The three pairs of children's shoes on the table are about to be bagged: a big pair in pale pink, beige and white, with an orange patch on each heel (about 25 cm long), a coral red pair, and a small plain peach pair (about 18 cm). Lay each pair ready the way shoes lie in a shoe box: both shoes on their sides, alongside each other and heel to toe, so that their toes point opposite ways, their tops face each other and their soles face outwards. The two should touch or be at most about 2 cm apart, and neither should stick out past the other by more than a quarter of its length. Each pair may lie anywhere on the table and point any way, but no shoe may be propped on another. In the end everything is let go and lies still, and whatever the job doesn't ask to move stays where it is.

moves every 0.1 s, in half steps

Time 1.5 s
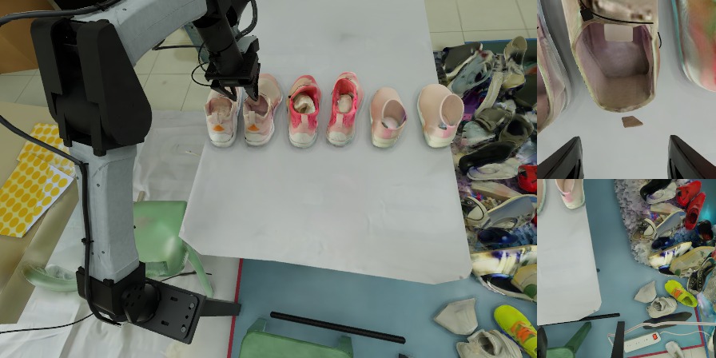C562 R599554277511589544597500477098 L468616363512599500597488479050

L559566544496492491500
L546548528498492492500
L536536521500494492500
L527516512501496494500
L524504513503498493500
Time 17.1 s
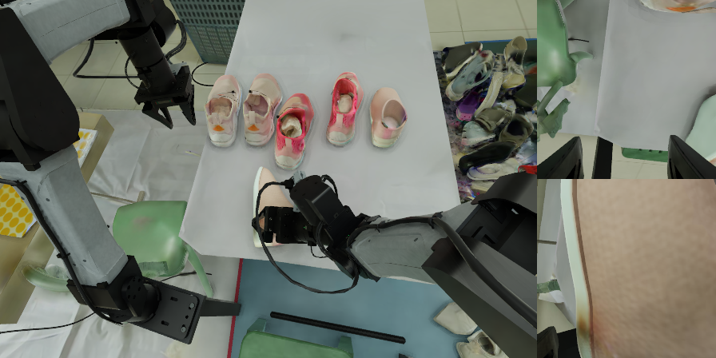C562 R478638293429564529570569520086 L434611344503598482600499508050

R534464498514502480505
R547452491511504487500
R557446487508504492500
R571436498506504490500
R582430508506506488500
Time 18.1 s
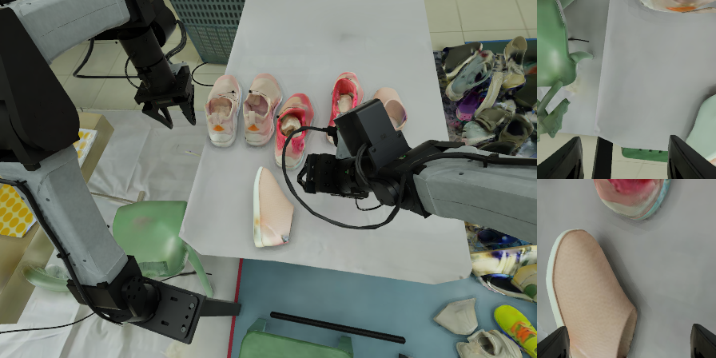C562 R506622311451580533586550507067 L434611344503598482600499508050

R631508624493510461482
R630494626497510462475
R629482630500508463483
R626486621502508465492
R625494613501508467500
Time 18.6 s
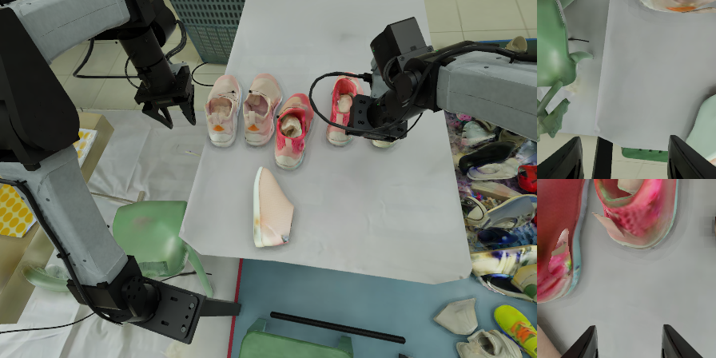C562 R528620337471591531595531496038 L434611344503598482600499508050

R612506593499506469500
R601514581500506473500
R577526560499504480500
R561534543500502484500
R544528521497500488500
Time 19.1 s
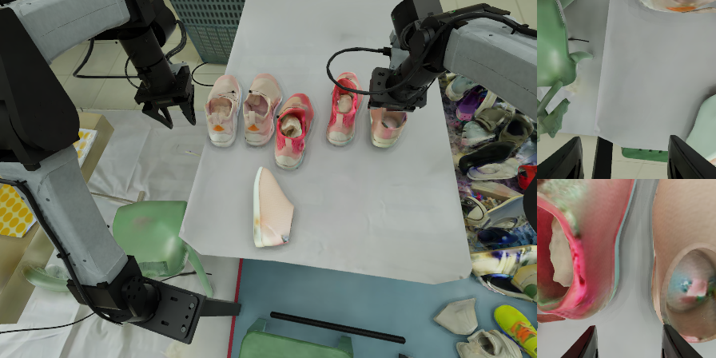C562 R540622353482593533597521494038 L434611344503598482600499508050

R534520505496500491500
R529510500496502493500
R526506498498502492500
R528508496496502493500
R527510494496502493500
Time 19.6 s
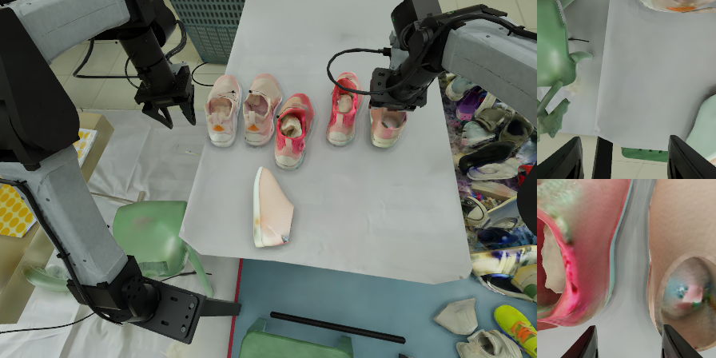C562 R541623353483593533598520494038 L434611344503598482600499508050

R526508496497502495500
R525510494497502495500
R525510494497502495500
R525510494497502495500
R525510494497502495500
R525510494497502495500
R523510495497502495500
R517510494495502495500
R510508491
R504508493
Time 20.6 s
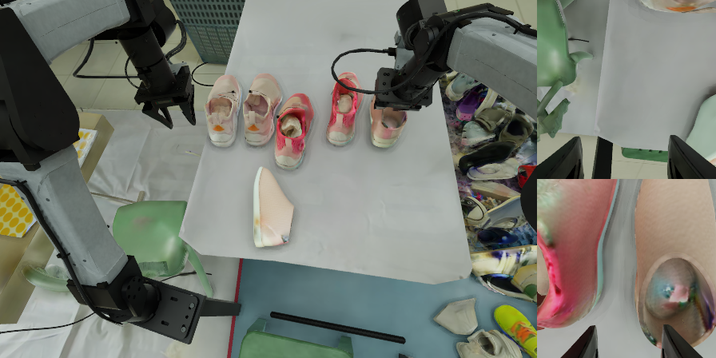C562 R544623353485593532598518493038 L434611344503598482600499508050

R503506495
R503506495
R501506496
R501506496
R501506496
R501506496
R501506496
R501506498
R501506498
R493516506498510500500
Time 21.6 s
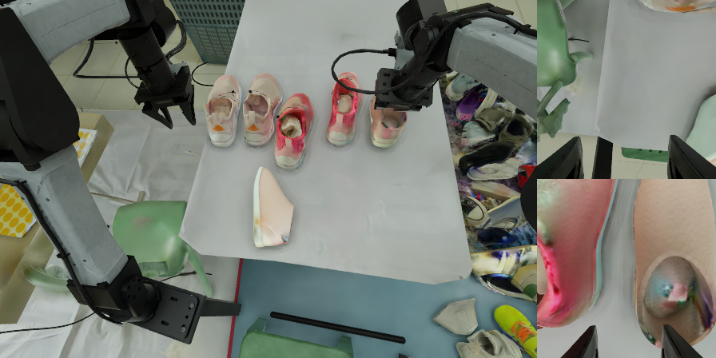C562 R544624353485594532598518493038 L434611344503598482600499508050

R484528512498520500500
R478538521498532500500
R475538526500538502500
R471540525502530501500
R475542524502520501500
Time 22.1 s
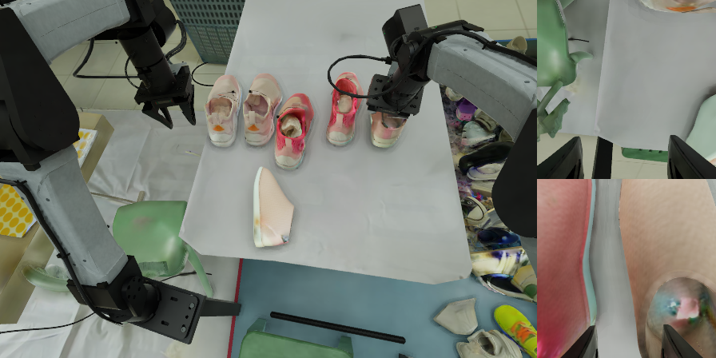C562 R543633357491594532596517477038 L434611344503598482600499508050

R479540523502512501500
R484536520502506501500
R483526516
R483514516
R483504514504502501461
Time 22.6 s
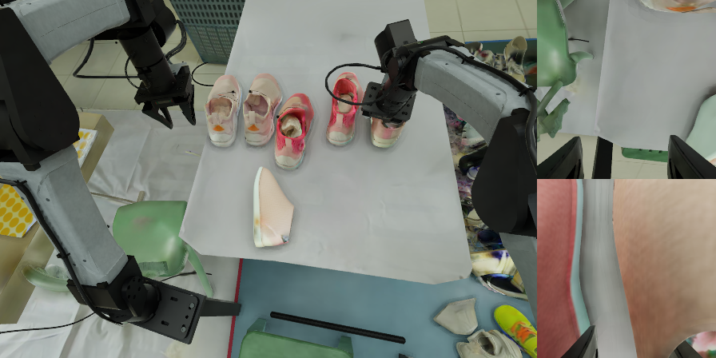C562 R542640359492595531595516474026 L434611344503598482600499508050

R484498510504502501462
R483496506504502501486
R481498504503500503489
R480498503503500503489
R480498503503500503489
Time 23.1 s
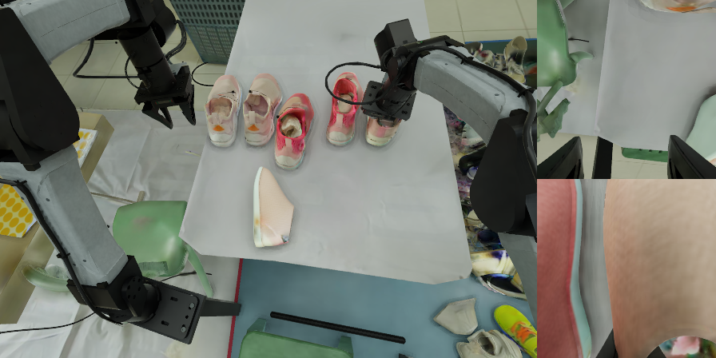C562 R542640360493594533595516473011 L434611344503598482600499508050

R488454491504506501490
R493412477504510501490
R500394447504528499490
R503378432510542498490
R479368425524554507490
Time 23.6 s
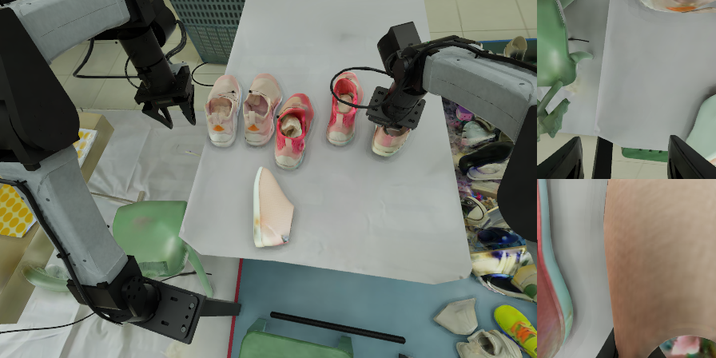C562 R544634350499596529591513461011 L434611344503598482600499508050

R453372421537558516490
R427390408546560528490
R414410401550560538490
R413432407554554547490
R420446418557548551490
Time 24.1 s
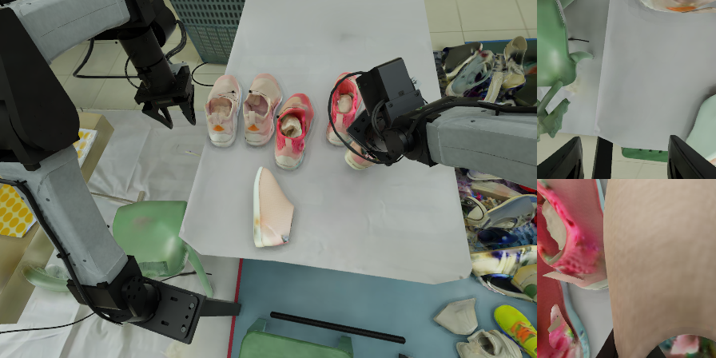C562 R530622334495583556573541445011 L434611344503598482600499508050

R429460432554540549490
R433470440552534548490
R433486452545528545490
R435500460540524540490
R440512473533522536490
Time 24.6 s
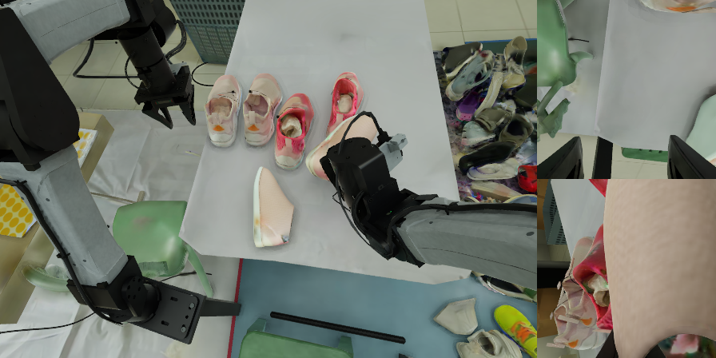C562 R510618324482548586541583462011 L434611344503598482600499508050

R449534475525520529490
R464540479518516523490
R475534487514514517490
R490518490507512511490
R494504493503508505490
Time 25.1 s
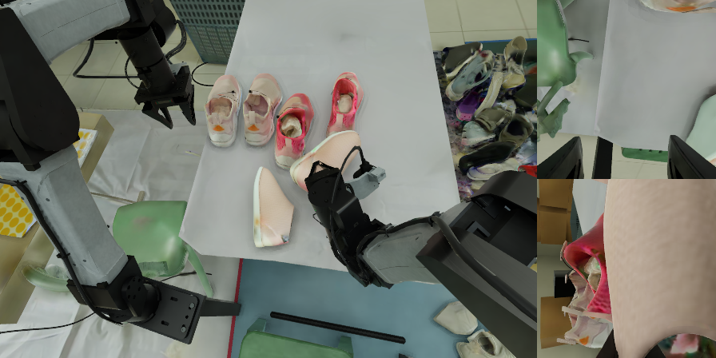C562 R504627322483538591529590468011 L434611344503598482600499508050

R493484497506506507490
R491482498505504505490
R491482498505502505490
R489484498505502505490
R489484496505500505490
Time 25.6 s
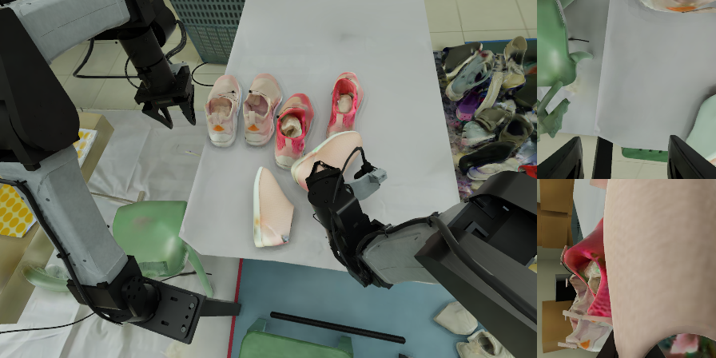C562 R504627322484537591528591468010 L434611344503598482600499508050

R489484496505500505490
R489486496
R489488496
R489488496
R489486496
R489488496
R489486496
R491488496
R491488496
R489488496
R491488496
R491488496
R489488496
R489488496
R491488496
R491488496
R491488496
R489488496
R484496502504502507490
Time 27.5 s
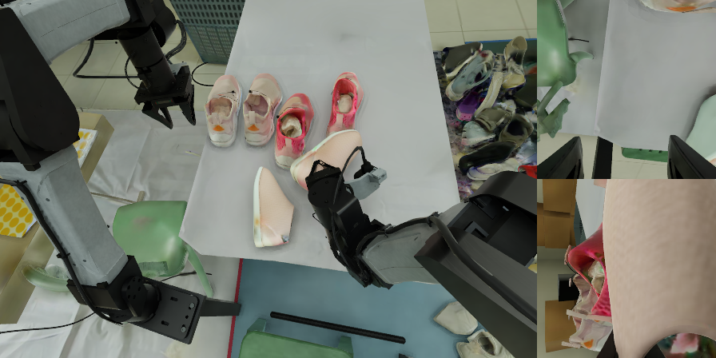C562 R504626322484536592527591469010 L434611344503598482600499508050

R481508508504502509490
R482516510504502509490
R482516510506502509490
R485496506504502507490
R487480499
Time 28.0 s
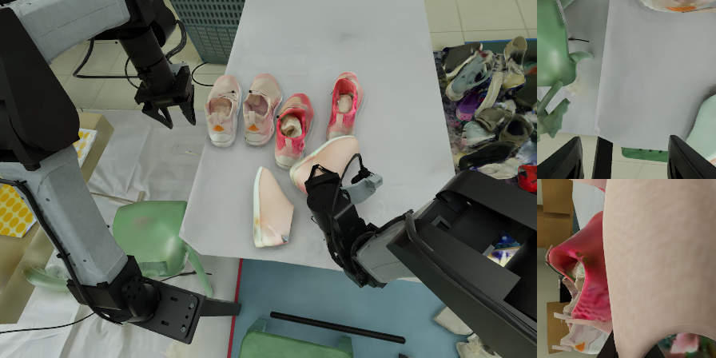C562 R504632322484536592524592468010 L434611344503598482600499508050

R492468494499500502508
R497462486496500501500
R500464482491500498527
R501466479491500498526
R501468479489498496527
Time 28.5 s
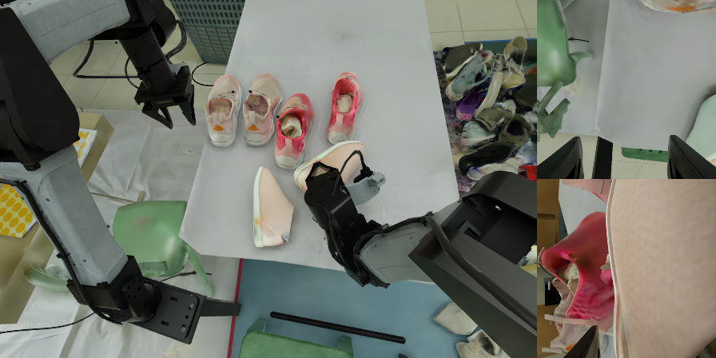C562 R505631320487544589529587461039 L434611344503598482600499508050

R501476479487498497514
R499470488487498497523
R493462497488500501517
R491462504488500501526
R487456513491500504519
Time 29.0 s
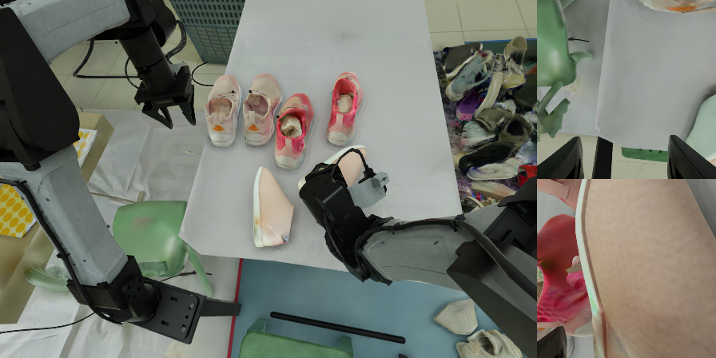C562 R508634317493557582537578449075 L434611344503598482600499508050

R489462513488498503518
R492472510486498501510
R492466500488500503507
R492456492493500506500
R491442478498500509500
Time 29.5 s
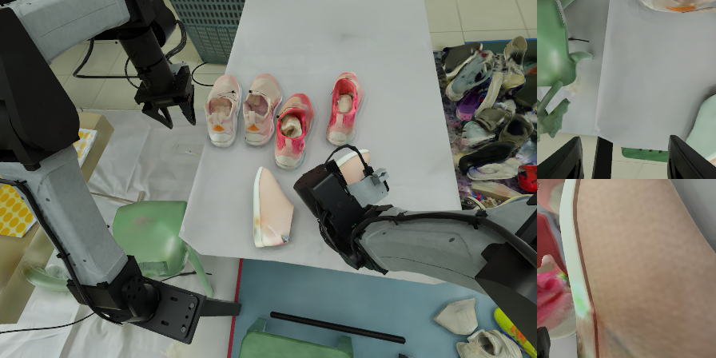C562 R510635314497569572543566438095 L434611344503598482600499508050

R492438465500498508500
R496428454501494504500
R496424446500488498500
R502430471502472483500
R509440494503454467500
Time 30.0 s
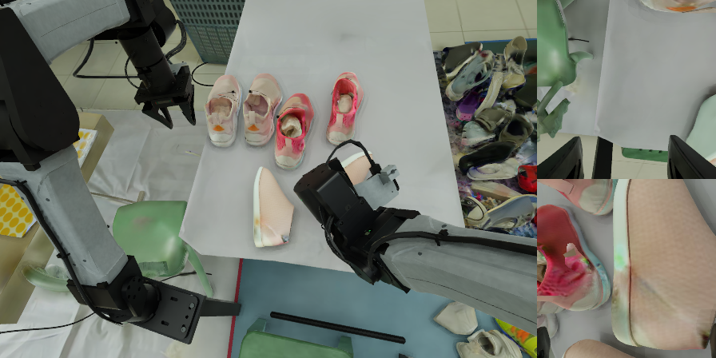C562 R510623308495569572549564441095 L434611344503598482600499508050

R510458508501436451500
R508464517501424442500
R505462523503416440500
R500456525505410439500
R498452525507406441500
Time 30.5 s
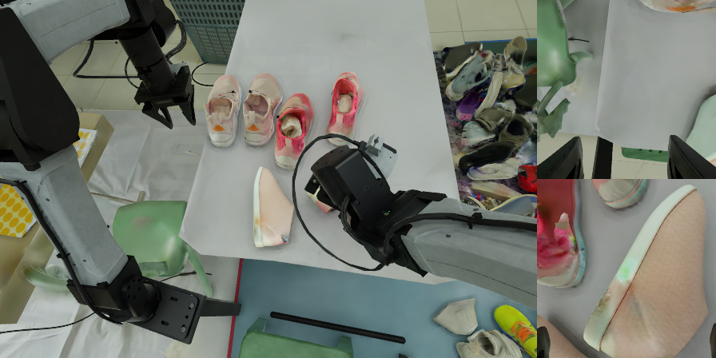C562 R515623309491575565589536471095 L434611344503598482600499508050

R500452525509404442500
R501458524510402444500
R501462522508402445500
R501474520506400445500
R499484521504398448500
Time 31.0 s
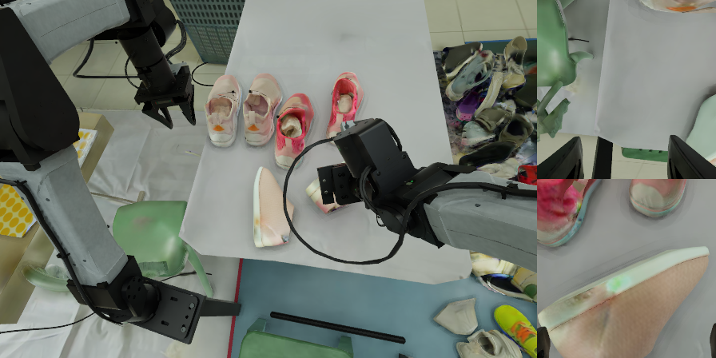C562 R520622312485580558597499526095 L434611344503598482600499508050

R502494518503396450500
R504506516499394451500
R505510513497394453500
R503504514500392457500
R501496514501392461500
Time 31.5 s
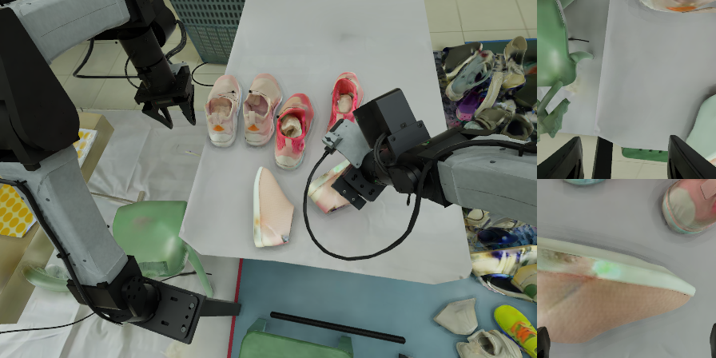C562 R527624315482588543560475576095 L434611344503598482600499508050

R501494512502390463500
R501498512502390465500
R502500510500390465500
R504500509501396469500
R502500510500400471500
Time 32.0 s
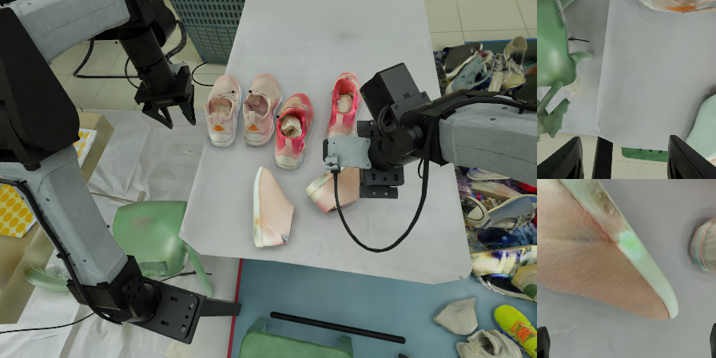C562 R531624318483595527496472596095 L434611344503598482600499508050

R502502508499412478500
R499506506500422482500
R497514505499438488500
R495520503498450490500
R494514501497466495500
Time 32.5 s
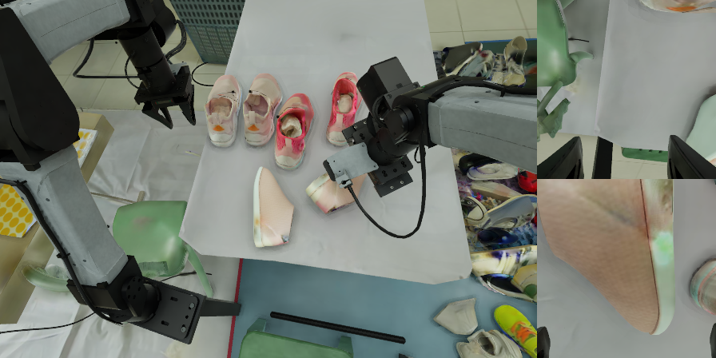C562 R532627320486597520454476585095 L434611344503598482600499508050

R496506501496480501500
R494498501499490502500
R495496503499494504500
R496496501497498505500
R496496499497498505500
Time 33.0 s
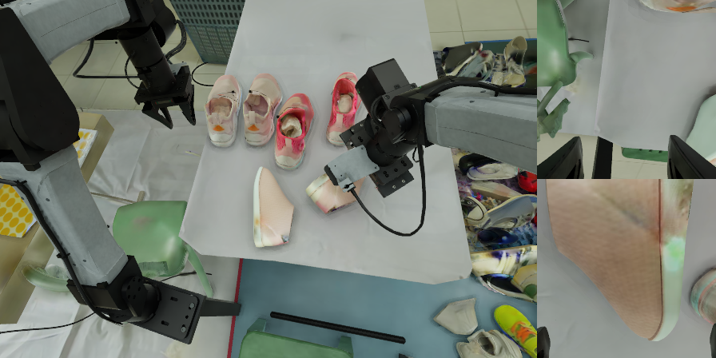C562 R532627320487597519448476582095 L434611344503598482600499508050

R496496501497500505500
R496496501497500505500
R496496501497500505500
R496496501497500505500
R496496501497500505500
R496498501497500505500
R496500499497500505500
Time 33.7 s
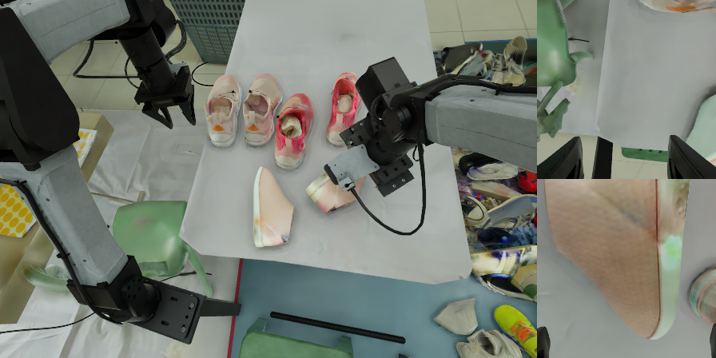C562 R532627320486597520449476582095 L434611344503598482600499508050

R496500499497500505500
R496500499497500505500
R496500499497500505500
R496500499497500505500
R495500497497500505500
R496500499
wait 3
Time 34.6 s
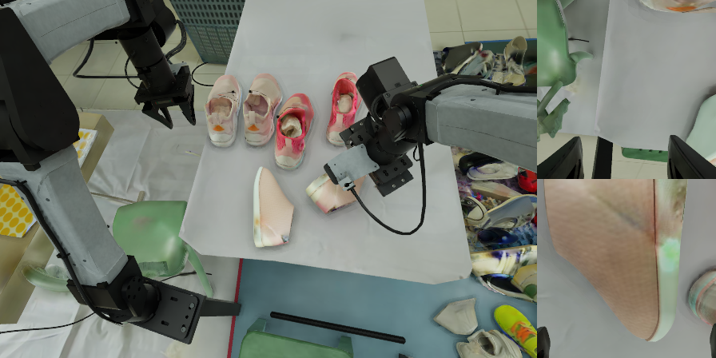C562 R532627320485597519449476582095 L434611344503598482600499508050

R493528497497508503500
R489556496494514501500
R487574499494514499500
R487580497494512499500
R486568501498508499500
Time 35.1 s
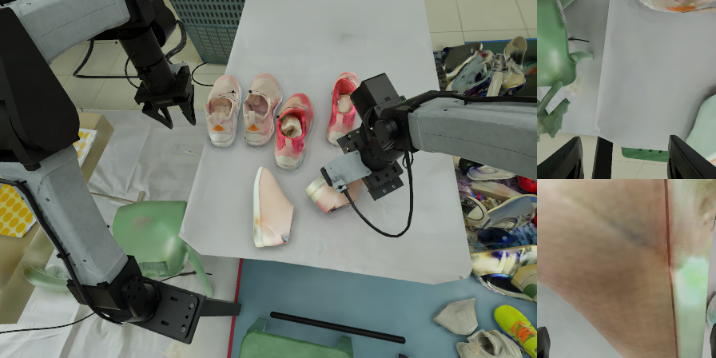C562 R531638322485597518454477586095 L434611344503598482600499508050

R484556502
R484540502
R482526504502500500500
R482508504504500499460
R484500502504500499460
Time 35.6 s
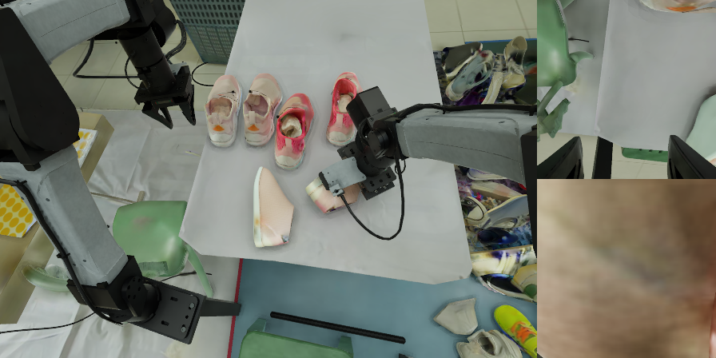C562 R530645323486597517455478587070 L434611344503598482600499508050

R489456498507508503460
R495416497508514506460
R504404483502536510460
R510396473501554512460
R502408463499576513490
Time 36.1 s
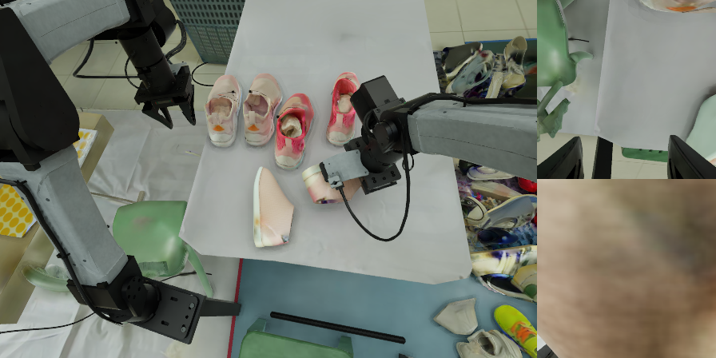C562 R531637321486597517467479592063 L434611344503598482600499508050

R495428450494588512490
R481448443494598510490
R466454440496602507490
R456458453497606507490
R455460465501610506490
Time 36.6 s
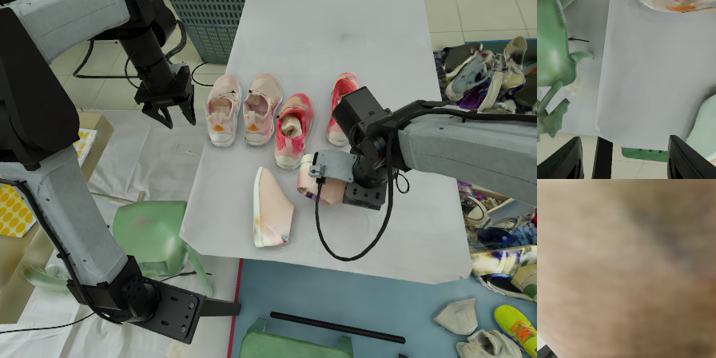C562 R527631308492599514521488597063 L434611344503598482600499508050

R461474472502612500490
R464484476503612495490
R461490484507612494490
R463500482508612490490
R459508483509606488490
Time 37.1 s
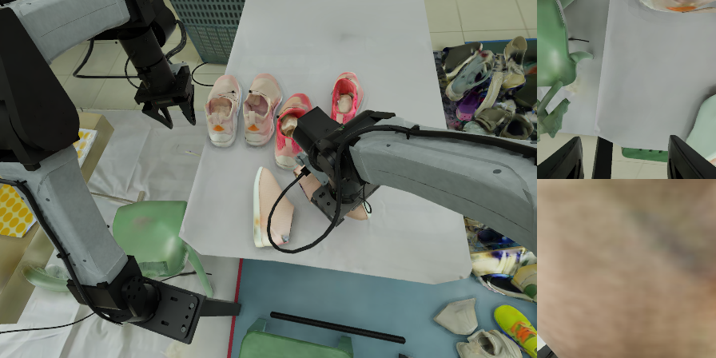C562 R517631299507599508579490561063 L434611344503598482600499508050

R451510493513600487490
R451516499513588487490
R455522502513578485490
R464526504513558487490
R473528506514544491490
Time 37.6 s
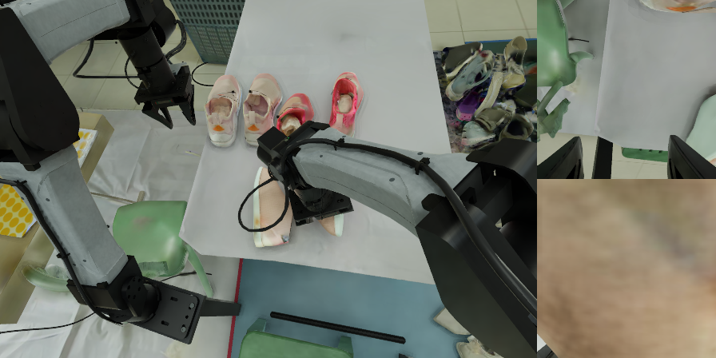C562 R507638296519598500596482519063 L434611344503598482600499508050

R485514506515526493490
R491500506513516493490
R494488508513506493490
R494486510513502495490
R496488507511500493490
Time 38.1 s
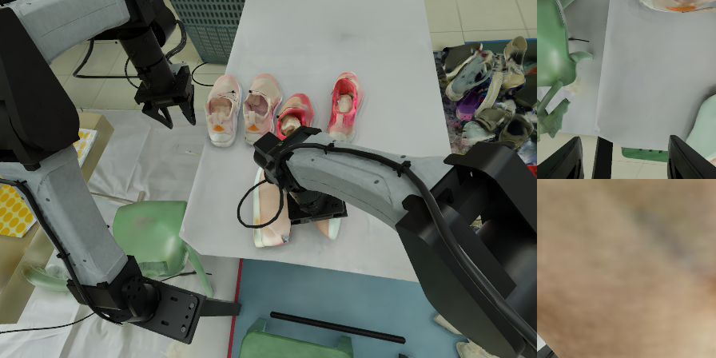C562 R506640296519598500598481509063 L434611344503598482600499508050

R497488507511498493490
R496490507511498493490
R497490507511498493490
R497490507511498493490
R496490507511498493490
R497490505511498493490
R495490505511498493490
R495490505511498493490
R495490505511498493490
R497490507509498494490
R497490507509498494490
R497490507509498496490
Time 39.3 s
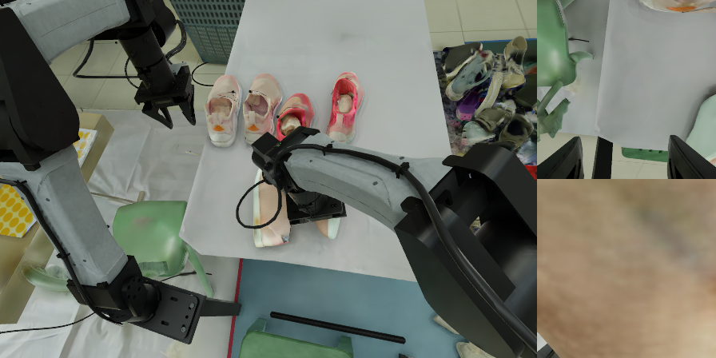C562 R506640297520598501598480509063 L434611344503598482600499508050

R499492504507498496490
R499492504507498496490
R499492504507498496490
R499492504507498496490
R499492502507498496490
R499492502507498496490
R499492502505498497490
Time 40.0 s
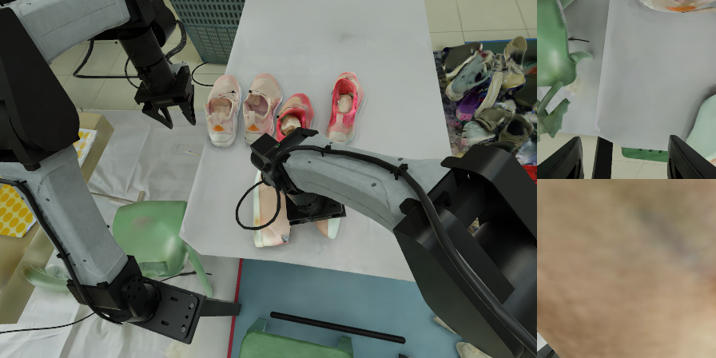C562 R506640297521598502597479509063 L434611344503598482600499508050

R500492502
R501494504
R499494504
R505514495503500495490
R509532488500500492490
R513542485500500490490
R516550482498500490490
R517536484498500492515
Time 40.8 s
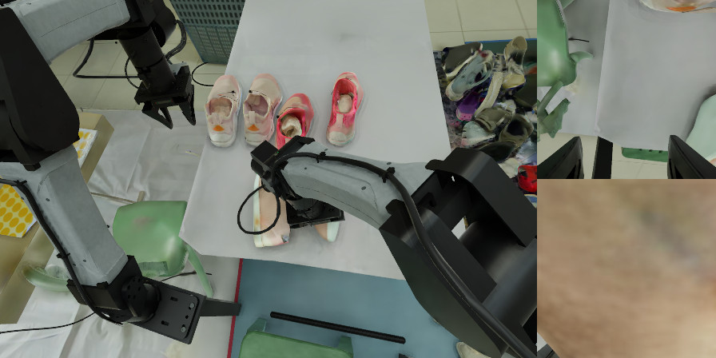C562 R506644296523597503597477509064 L434611344503598482600499508050

R516520488498500492515
R513520487499498494512
R513518487497498495500
R513518487497498495500
R513516487496498493500
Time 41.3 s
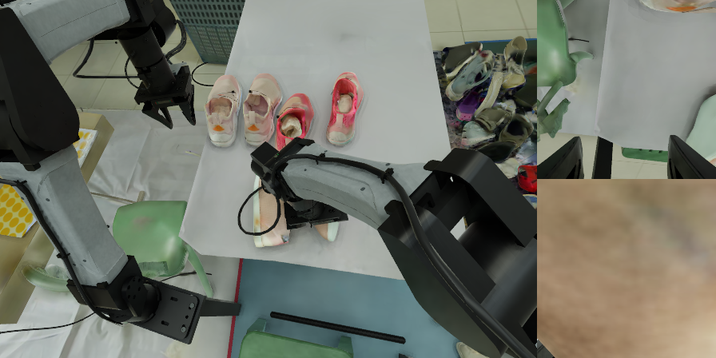C562 R506645296523597504597477509076 L434611344503598482600499508050

R497468497502498500500
R479422507510498506500
R469392509510498506500
R458368512512500509500
R477364544520506516500
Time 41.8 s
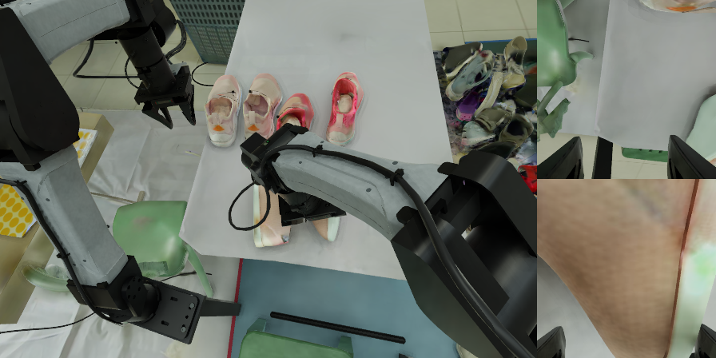C562 R503634296524597503597476509076 L434611344503598482600499508050

R504374573525514521500
R544408603526522525494
R579438628529528526494
R590452641530526532486
R588458634528522533489
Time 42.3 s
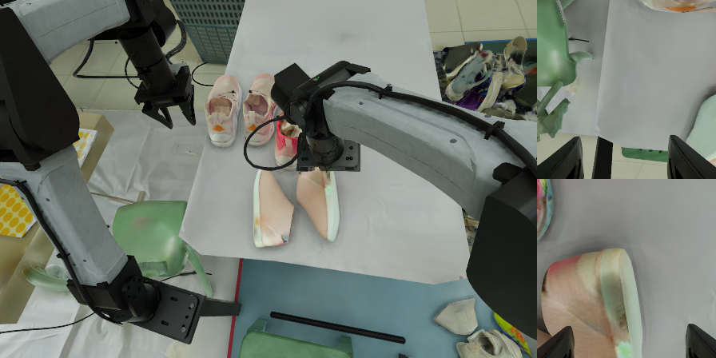C562 R513623321509598520599493489064 L434611344503598482600499508050

R582474623526516533484
R573488621525512535489
R567494612522508534493
R563500605522506534500
R548508592519502530500
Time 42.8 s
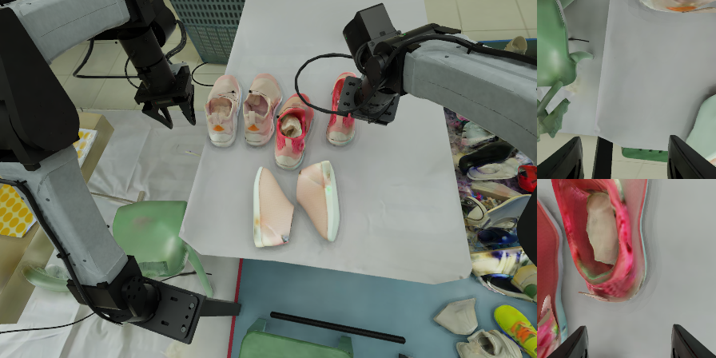C562 R528619349492590542595519477049 L434611344503598482600499508050

R537514580515500527500
R520522559509496522500
R507522550508494519500
R500516529505494511500
R497510515502494508500
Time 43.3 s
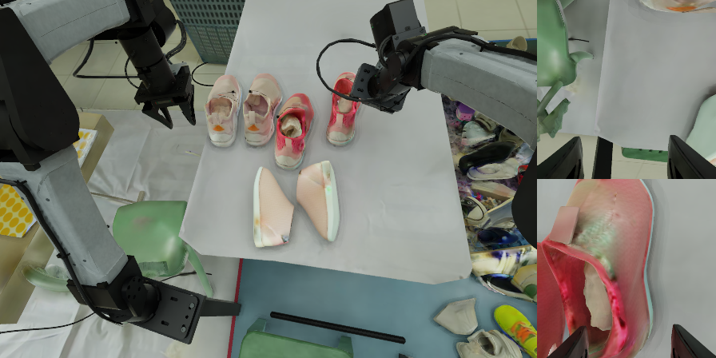C562 R533623359484586548592530477049 L434611344503598482600499508050

R498502509501494506500
R500500508501496504500
R502502508
R503504505
R503508503
